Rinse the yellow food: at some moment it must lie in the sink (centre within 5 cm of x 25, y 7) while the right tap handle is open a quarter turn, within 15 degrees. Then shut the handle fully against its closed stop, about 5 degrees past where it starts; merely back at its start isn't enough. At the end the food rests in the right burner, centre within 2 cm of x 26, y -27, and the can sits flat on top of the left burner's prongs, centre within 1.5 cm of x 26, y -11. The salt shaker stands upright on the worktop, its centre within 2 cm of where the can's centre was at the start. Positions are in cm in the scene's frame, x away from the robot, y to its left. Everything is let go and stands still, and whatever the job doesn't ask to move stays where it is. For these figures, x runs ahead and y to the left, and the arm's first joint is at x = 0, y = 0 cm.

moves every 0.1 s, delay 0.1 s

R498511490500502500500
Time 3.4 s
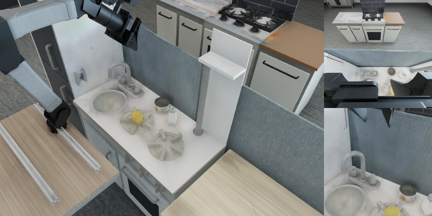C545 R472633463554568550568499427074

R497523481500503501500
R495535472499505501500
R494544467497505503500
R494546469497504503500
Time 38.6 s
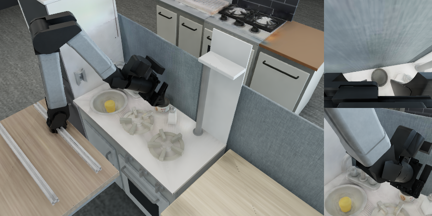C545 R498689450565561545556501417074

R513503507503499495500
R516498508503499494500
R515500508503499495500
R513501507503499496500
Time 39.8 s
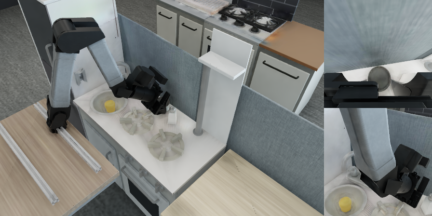C545 R499700451564562544556501417074

R513489508503499496500
R513489507503499496500
R511490506502499496500
R506494504
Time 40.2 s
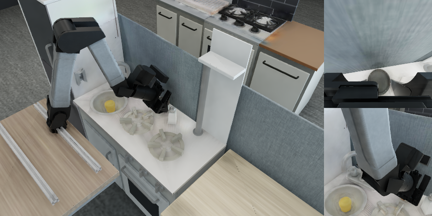C545 R502698452567559545556500417074

R501498502
hold
hold
hold
R499501501500500501471
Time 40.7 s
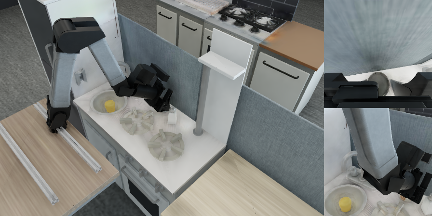C545 R503697452567558545556500417074

R499501501500500501471
R499501501500500501484
R498502500500500501486
R498502500500500501486
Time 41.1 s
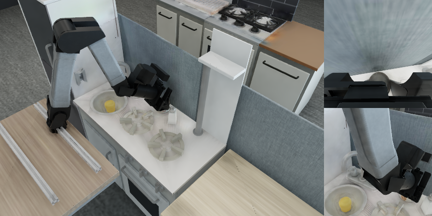C545 R503697452567558546556500417060

R498501500500500501486
R491479496
R484457492
R484458493
R489469495
R488497494499500503490
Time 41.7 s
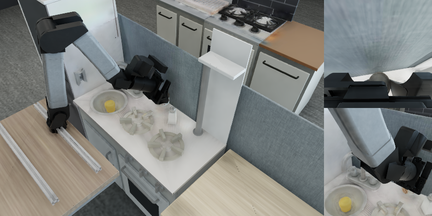C545 R503685452570554547556499417060

R485513493497500507490
R487511494498500506490
R489508495498500505490
R491506496499500504490
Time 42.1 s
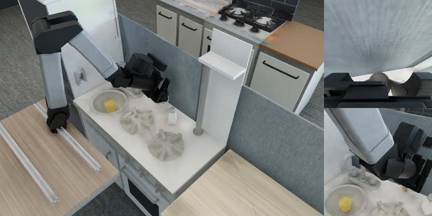C545 R501685452568557546556500417060

R493503497
R497499499
R500496500
R503494501
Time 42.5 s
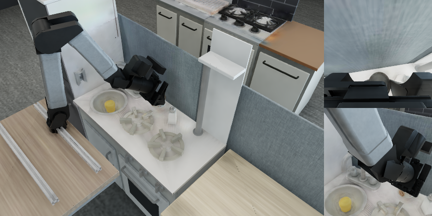C545 R499688450566561545556501417060

R503493501
R503494501
R502496501
R502498501
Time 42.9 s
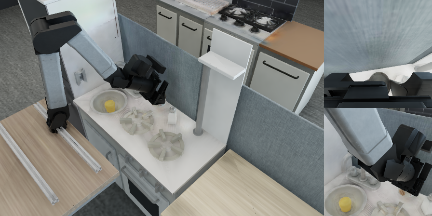C545 R499686450566560546556501417060

hold
R502499501
R502499501
hold
R502499501
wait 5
R490498490500503499490
R479497480500506499490
R469497471500509500490
R468498467500510499490
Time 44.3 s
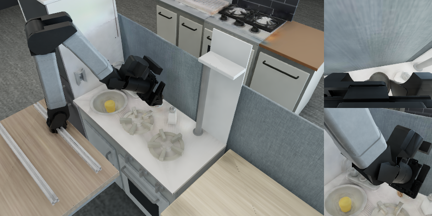C545 R493686447567559545555502416060

R472501467499511499490
R475505468498511500490
R480506473498510501490
R486509478498509501490
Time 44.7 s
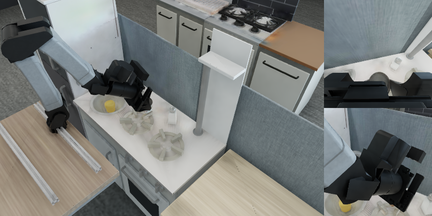C545 R485685440571557541549502413060

R488513481498508501490
R489517483497507502490
R491514485498506501490
R496509487498506499490
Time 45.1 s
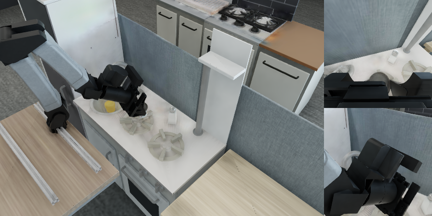C545 R481688436571559538546503411060

R497508488498505499490
R496509489498505499490
R496510488498505500490
R495511488498505500490
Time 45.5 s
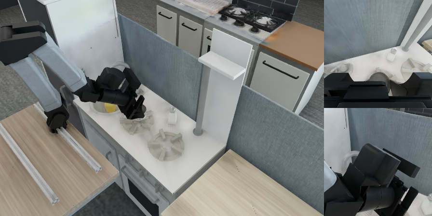C545 R480689434573557537544503410060

R497510490498505501490
R497509491497504501490
R498507492497504501490
R498507492497504502490
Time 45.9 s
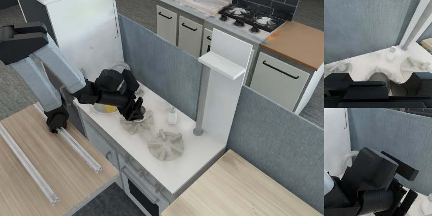C545 R479690434574557537543503410060

R497508492497504502490
R497508492497503502490
R496508493497503502490
R497506495498502502490
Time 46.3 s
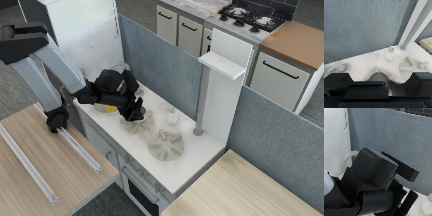C545 R479691432574558534541501409060

R499503497
hold
hold
hold
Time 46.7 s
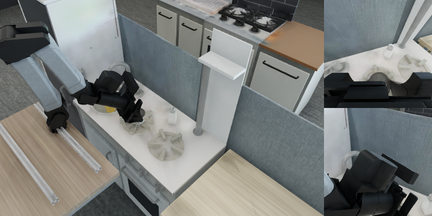C545 R479692431574558533540501408060

hold
R499501501500500500515
R499500501500500500515
R499500501500500500513
hold
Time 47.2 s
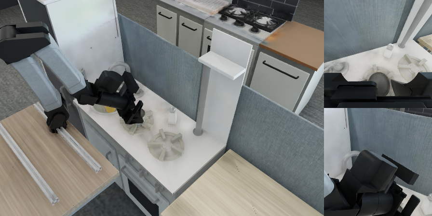C545 R479692431574559532540501408075

hold
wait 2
R498480499
R496460499
R511457499500504501500
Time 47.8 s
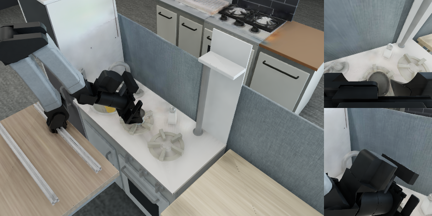C545 R478690431575558532539501408074

R528466499499509503500
R529487497498512508500
R527501494497514511500
R528500493498515509500
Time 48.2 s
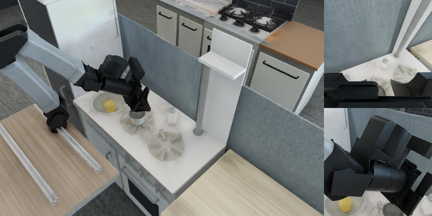C545 R487678432578556528533501405074

R534494495499515506500
R526492496499511503500
R522494495499510502500
R518497495499509503500
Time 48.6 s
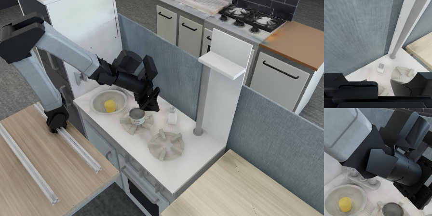C545 R496677432578560517521501402074

R519498496499508504500
R518497496500507503500
R515496496500506502500
R513497495500506502500
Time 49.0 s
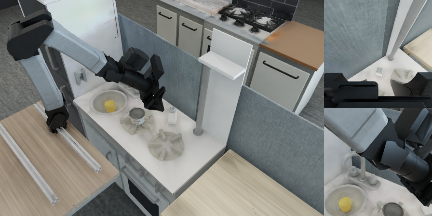C545 R501676432578561512514501401074

R512497496499506502500
R513497496499505502500
R513497496499505502500
R510497497499504502500
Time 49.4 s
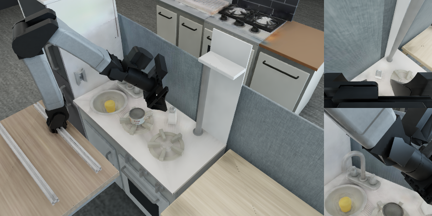C545 R505676432578562508510501400074

R507498496499503502500
R504498496499502502500
R504499497
R504498497
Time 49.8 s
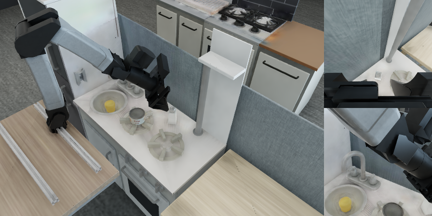C545 R506676431578562507508501400074

R504498498
R503498498
R501500498
R500501498
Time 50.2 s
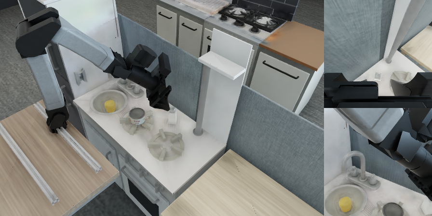C545 R507675431578562506507501400074

hold
hold
hold
hold
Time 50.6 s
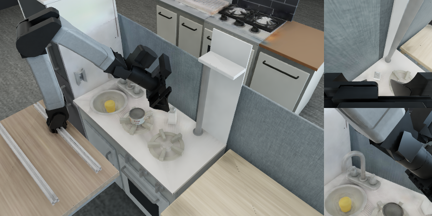C545 R506676430577563505507500400074

R506513503501500499484
R511524504501500499484
R514529505501500499495
R513518504501500497506
R515509505502500494500
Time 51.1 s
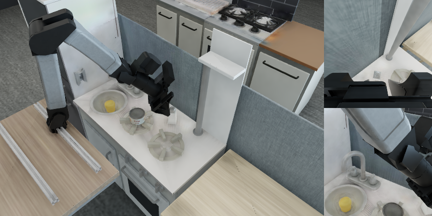C545 R507685431574567504507499400059

R516504506503500493500
R515506505503500494500
R513506504502500495500
R512503504502500494500
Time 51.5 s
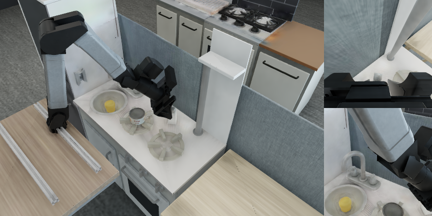C545 R509689431574567504506499400057

R512501505503499494500
R512500505503499494500
R511501505502499495500
R510502505502499495500
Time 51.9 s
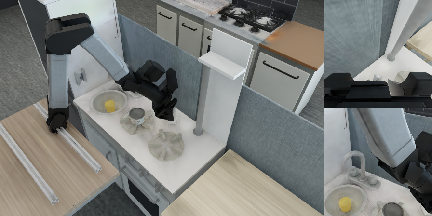C545 R511692431575566504506499400057

R509499505502499495500
R509496505502499495500
R508493505502499495500
R508494504502499495500
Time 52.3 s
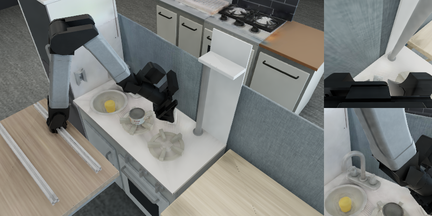C545 R512694431575566504506499400057

R507494504502499496500
R507494504502499496500
R505496504502499497500
R504497503
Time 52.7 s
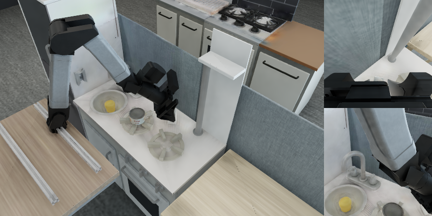C545 R513693432577564505506500400057

R502499502
hold
hold
R498501501
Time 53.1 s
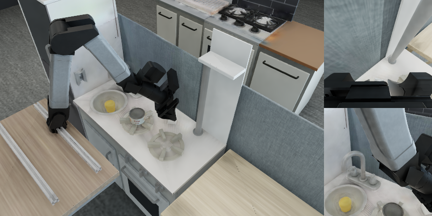C545 R514692432578563505506501400057

hold
hold
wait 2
R499501500500500500460
R499501500499500500460
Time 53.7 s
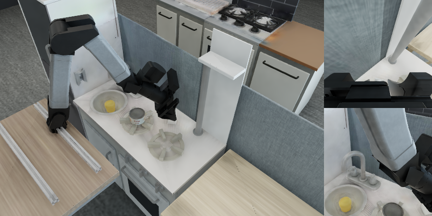C545 R514692432578563506506501400050

R499501500499500500469
R498501499499500501486
R498501500499500501487
R498501500499500501487
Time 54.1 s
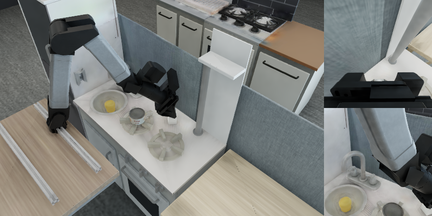C545 R514692432578562506506501400026

R498501500
R494479499
R490457497
R491458498
R498463500
R501480501
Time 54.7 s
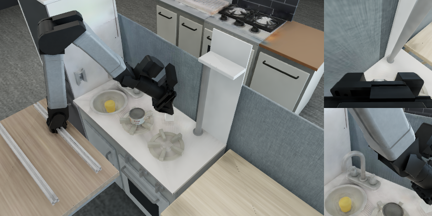C545 R512685432577563505506501400026

R497494500
R496495500
R499493500
R501491501
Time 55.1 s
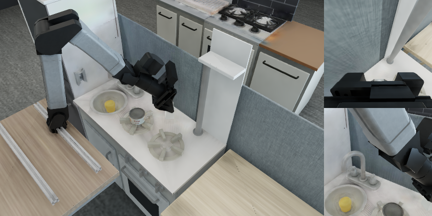C545 R511684431576565505506500400026

R502490501
R503490501501500497490
R504493501
R503497500
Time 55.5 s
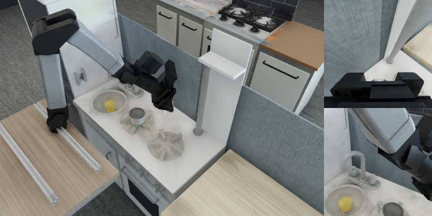C545 R511682431577564505506501400026

R502499501
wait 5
R497501509500492499490
R492502519500484499490
R488503526500477499490
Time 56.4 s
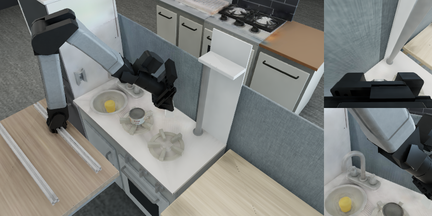C545 R511681432577563506508500400026

R483505532500473500490
R479509534500471500490
R477512534500470500490
R477515533500470500490
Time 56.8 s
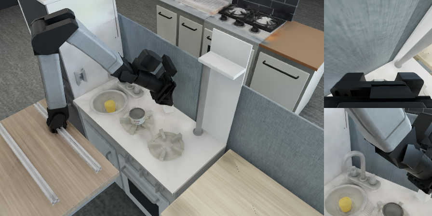C545 R509681440575563523529500404026

R479517531500471501490
R482517525500477501490
R484523520499482502490
R486528515499486503490
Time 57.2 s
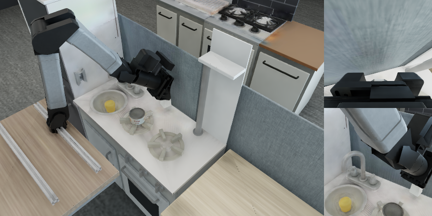C545 R507681447569560540550499413026

R486531512499488504490
R487529510499490504490
R487526509499491503490
R487525509499491503490
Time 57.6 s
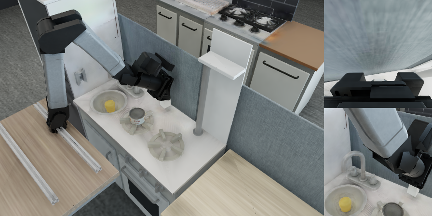C545 R506685450566561545557499418026

R487526509499491504490
R487526508499492504490
R487523506499493504490
R488519505499495503490
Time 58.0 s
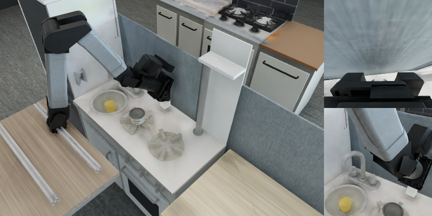C545 R506688452563561548561499421026

R489516504500496503490
R489517503500496503490
R488518502499496504490
R488518502499496504490
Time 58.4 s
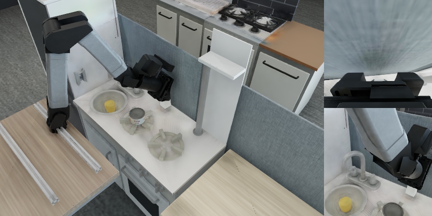C545 R506688453563560549562499422026

R487517501499497505490
R490512500499498504490
R495505500
R498501500
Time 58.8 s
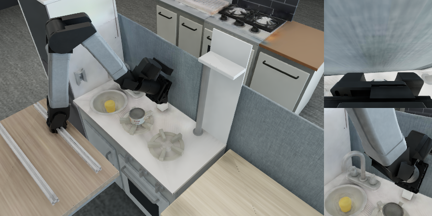C545 R503692453560563550564500423026

hold
hold
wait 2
R500501499500500500539
R500501499500500500539
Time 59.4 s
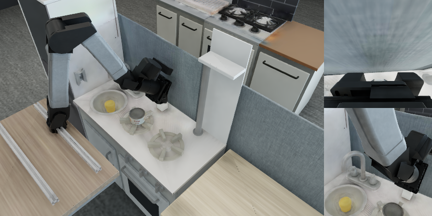C545 R503692453559563550564501423030

R500501499500500500531
R500500499500500500509
hold
hold
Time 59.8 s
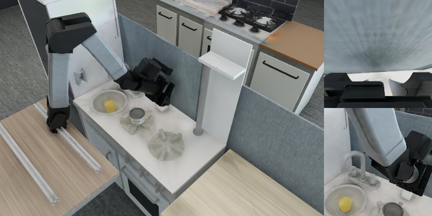C545 R503692453559563550564501424064

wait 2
R487486488
R475472477
R462470479499498500500
R462471486499496499500
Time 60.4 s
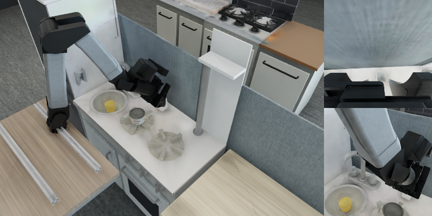C545 R497690450558564551565501424064

R460485494498494501500
R453501498497492504500
R448508504496490506500
R448508508496489505500
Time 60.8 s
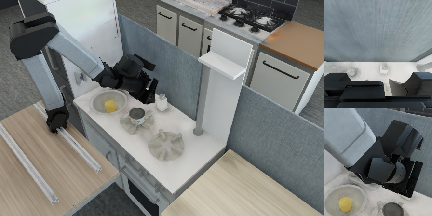C545 R486684448557563554569499428064

R465503506497492503500
R467503506498492502500
R465504506497492502500
R456506509497490502500
